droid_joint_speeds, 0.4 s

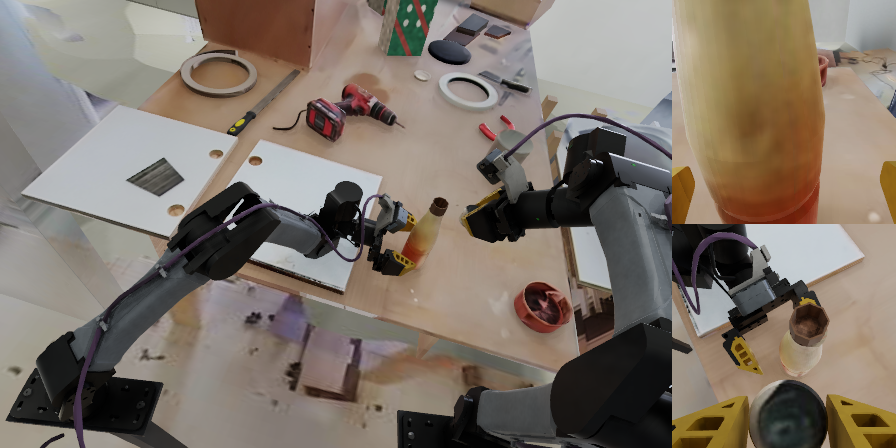R joints -13 80 78 -67 -37 -56, 308 -281 248, 43 52 -74, 77 -64 -1, 36. L joints -45 154 103 46 54 5, 354 -228 73, -15 -99 -5, -99 15 -1, 92. Camera -119 -17 706, 62 -5 -78, 8 -99 13

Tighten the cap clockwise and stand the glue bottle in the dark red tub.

[0.01, 0.04, 0.01, 0.04, 0.00, 0.01, 0.78, -0.04, 0.07, 0.12, -0.05, -0.03, 0.00, 0.00]
